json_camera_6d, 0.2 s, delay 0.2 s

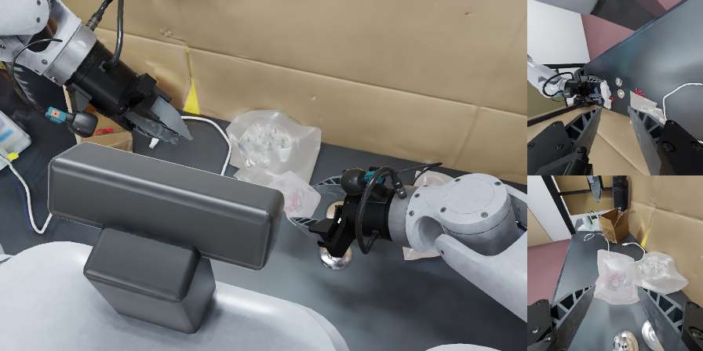R 60 41 790, -73 -7 68, 51 -71 48, 56. L -111 -57 738, 72 54 44, -57 9 82, 40. Camera 857, 0 -48 -88
{"right": {"position": [0.060, 0.041, 0.790], "rotation": [-0.450, -0.699, -0.556, 0.512, -0.712, 0.481], "gripper": 0.056}, "left": {"position": [-0.111, -0.057, 0.738], "rotation": [-0.402, 0.838, -0.369, -0.567, 0.088, 0.819], "gripper": 0.040}}

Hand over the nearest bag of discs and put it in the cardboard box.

{"right": {"position": [0.013, 0.010, 0.786], "rotation": [-0.484, -0.531, -0.696, 0.258, -0.846, 0.466], "gripper": 0.015}, "left": {"position": [-0.076, -0.028, 0.751], "rotation": [-0.261, 0.846, -0.465, -0.486, 0.300, 0.821], "gripper": 0.040}}
